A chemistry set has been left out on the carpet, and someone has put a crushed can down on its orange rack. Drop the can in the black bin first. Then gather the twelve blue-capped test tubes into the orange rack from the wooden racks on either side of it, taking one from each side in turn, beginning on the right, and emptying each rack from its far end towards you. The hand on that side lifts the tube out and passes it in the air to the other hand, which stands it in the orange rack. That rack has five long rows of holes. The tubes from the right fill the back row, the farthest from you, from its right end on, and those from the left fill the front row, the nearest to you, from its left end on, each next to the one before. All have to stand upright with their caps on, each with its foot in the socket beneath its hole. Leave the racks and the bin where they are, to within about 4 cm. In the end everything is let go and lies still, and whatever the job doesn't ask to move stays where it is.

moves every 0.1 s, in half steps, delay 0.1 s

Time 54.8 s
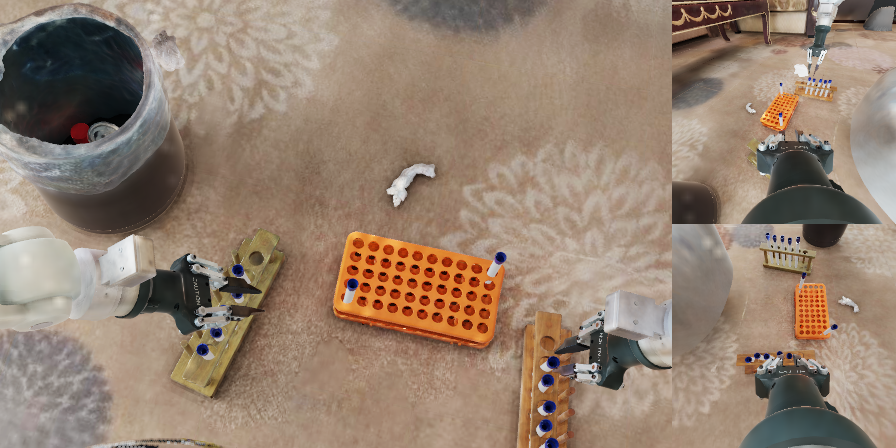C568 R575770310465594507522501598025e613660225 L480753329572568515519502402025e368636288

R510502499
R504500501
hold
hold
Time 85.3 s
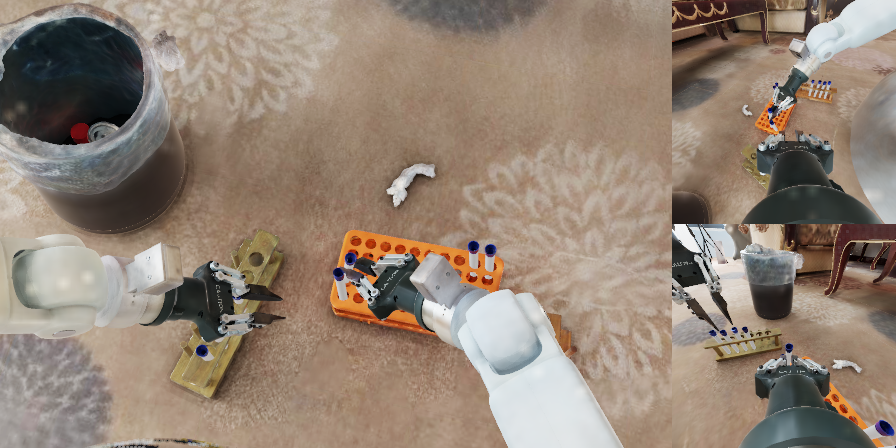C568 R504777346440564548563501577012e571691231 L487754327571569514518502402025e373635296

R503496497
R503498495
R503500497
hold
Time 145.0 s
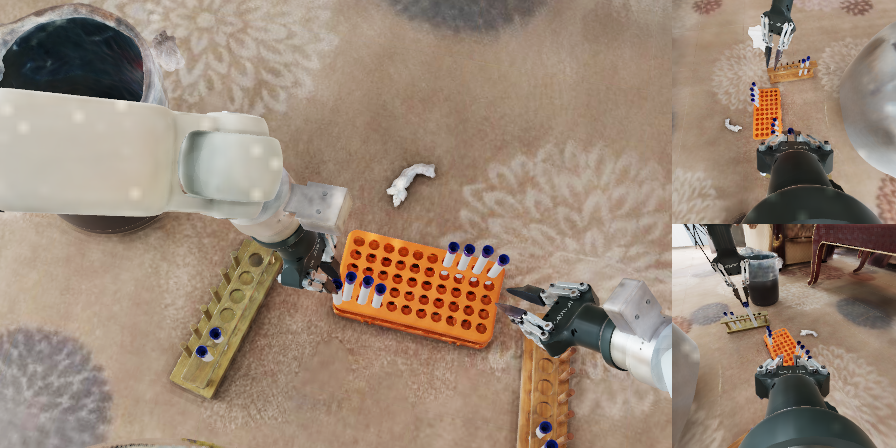C568 R554756327447571546566502575024e593680206 L504748331536593491471502404015e400631321

R470498512 L549500515500498500490e551490525
R463500516 L558502521
R451498518 L575498521
R466496513 L551498519
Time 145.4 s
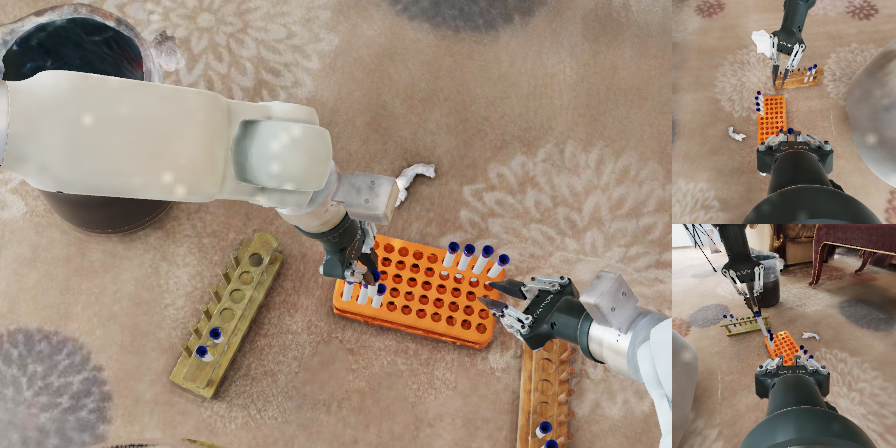C568 R547756330447571545566502575024e591682208 L518748335536593491472501404015e413631327

R474496511 L545498515502498499490e547488516
R478498509 L544500513e553482518
R475498508 L547496516
R479496507 L535500516
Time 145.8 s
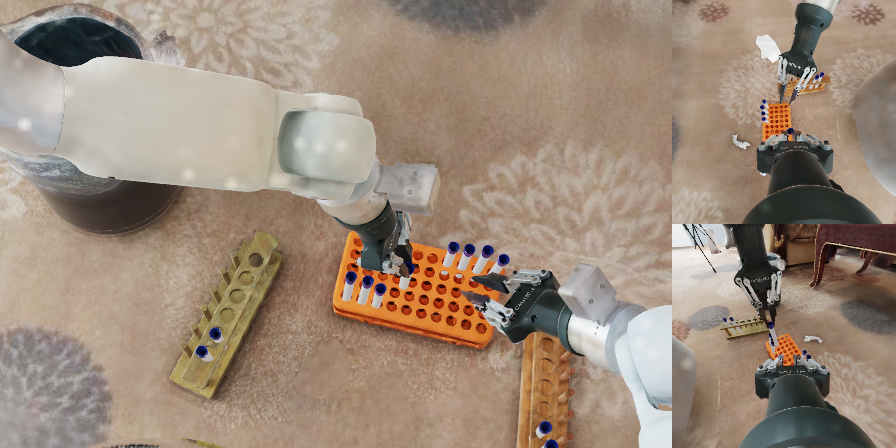C568 R543756331447571545566502575024e589684210 L527747337536593492473502404015e423630330

R484496508 L529502511
R485496507 L525498506e535480509
R489498506 L521498506500498500490e535472509
R491498505 L514498510
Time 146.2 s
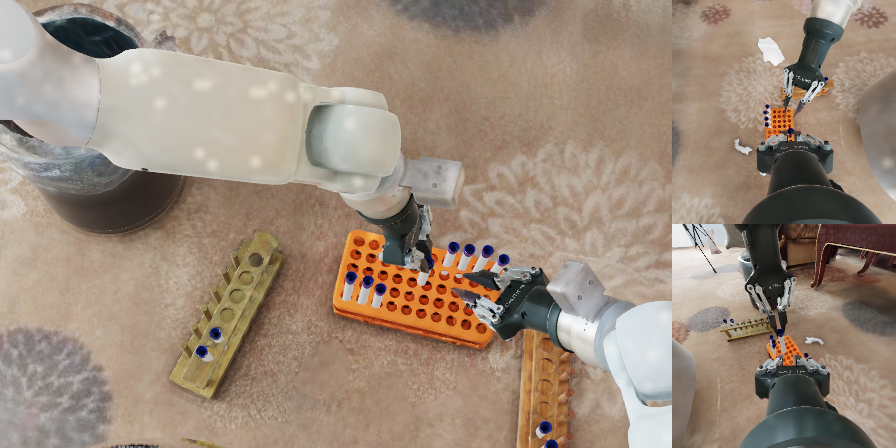C568 R540756332446571545566502575024e588684211 L533748338537593492473502404015e429629331

R491498505 L515500506
R491498503 L516500505
R491498503 L516500505e530476507
R492498503 L514498504e532470506
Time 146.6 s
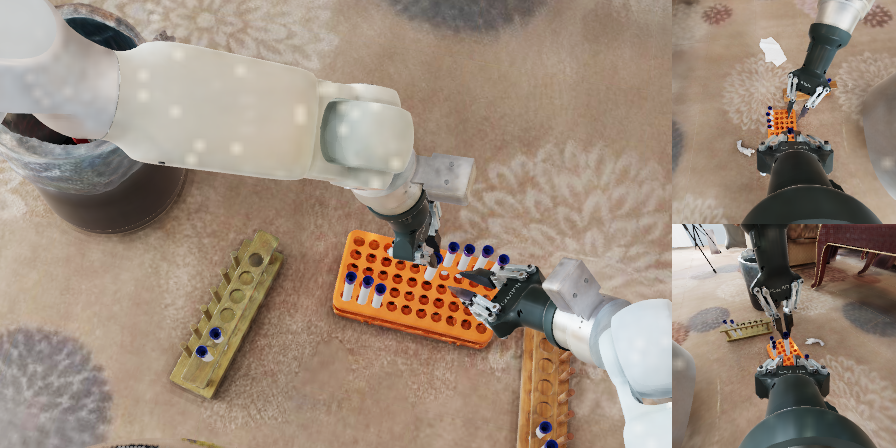C568 R539756333446571545566502575024e587685211 L536748340536593492474502404015e433626332

R492498503 L506498506
R495498504
R496498501
R497498503
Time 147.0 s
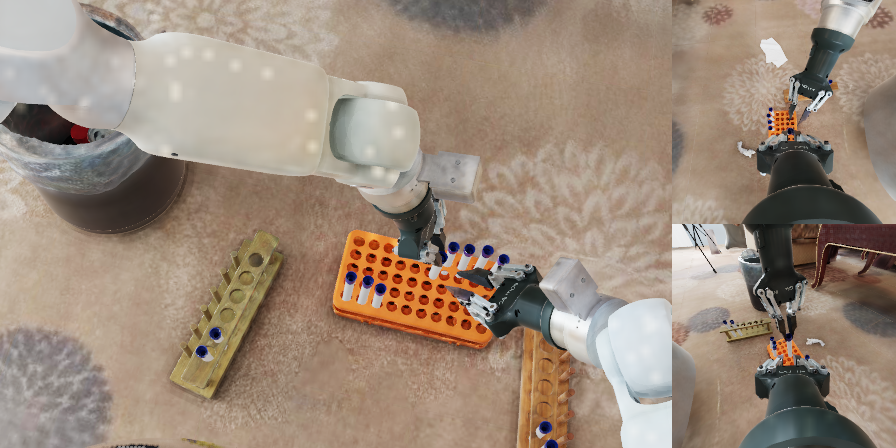C568 R539756333446571546566502575024e587685211 L537748340536593492473502404015e437623333

R498498501
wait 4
R494502506504500501500
R491504511508500499500
R484510516511500501500
R481512519513500500500 Le514478504
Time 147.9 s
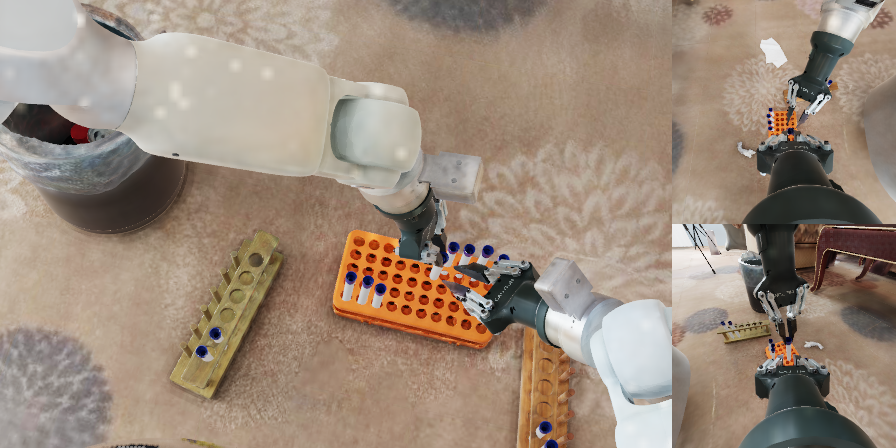C568 R537756335447570548566499575024e586685211 L537748340536593492473502404015e437623333

R479514518506500500500 Le518472504
R479512518 L497500503
R488506515500500500475
R496502508500500500475
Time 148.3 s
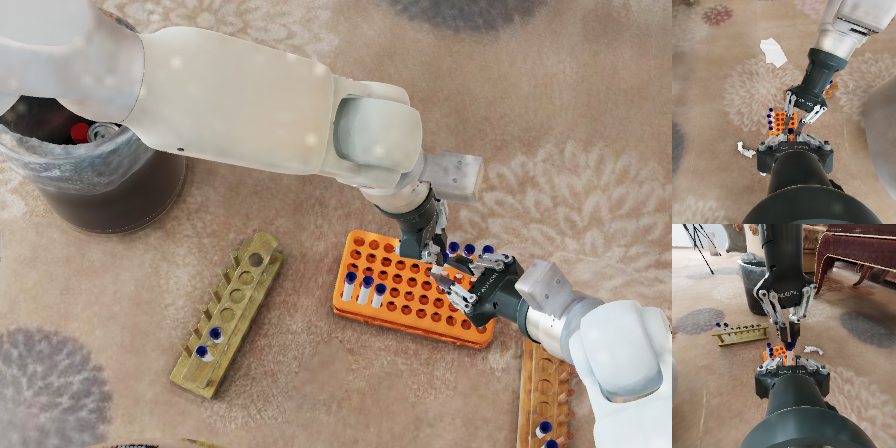C568 R533758339446567551566495575020e583687213 L537748340536593493473503404015e439620333

R502504499500500500484 Le516476503
R502502499500500500488 Le518474503
R502502499500500500488 L500498500500500500514
R502504499500500500488 L500498500499500498511
